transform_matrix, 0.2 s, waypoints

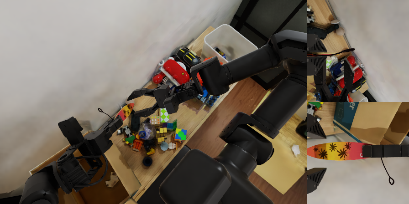R 403 -97 270, 57 68 -46, 78 -27 57, 62. L 387 -9 327, 26 -70 -67, -57 -67 48, 7. Camera 168 32 966, 25 -27 -93, -74 -67 0
right matrix: -0.260 0.780 0.570 0.403 0.684 -0.268 0.678 -0.097 0.681 0.566 -0.464 0.270; gripper: 0.062
left matrix: 0.777 -0.574 0.259 0.387 -0.260 -0.667 -0.698 -0.009 0.574 0.475 -0.667 0.327; gripper: 0.007

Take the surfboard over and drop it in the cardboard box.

right matrix: -0.252 0.780 0.573 0.398 0.688 -0.271 0.673 -0.106 0.680 0.564 -0.468 0.280
left matrix: 0.771 -0.582 0.257 0.382 -0.273 -0.668 -0.692 0.028 0.575 0.463 -0.674 0.339; gripper: 0.000
